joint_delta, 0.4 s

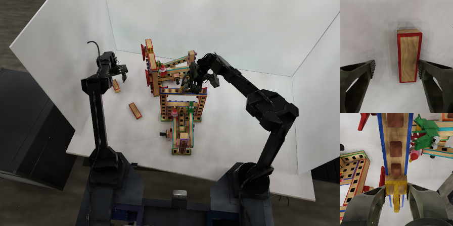R joints 26 14 1 29 65 103, 372 4 239, -3 47 -88, -100 -4 1, 30. L joints 10 52 -30 -1 67 -16, 542 388 38, 0 0 -100, -44 90 0, 62. Camera -197 31 996, 50 3 -87, 7 -100 1

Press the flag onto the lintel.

R501509504502499503470 L533505505508484496444
